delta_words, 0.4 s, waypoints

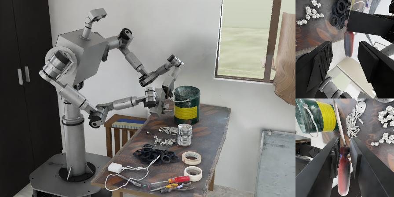R 85 721 1776, 26 65 72, -23 76 -61, 16. L 68 694 1831, -46 60 -65, -4 -75 -66, 42. Camera 928, 0 34 94, 100 0 0

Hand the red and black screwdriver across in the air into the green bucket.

R left 1 up 1 away 10 tipright 1 close 16 L right 0 open 1
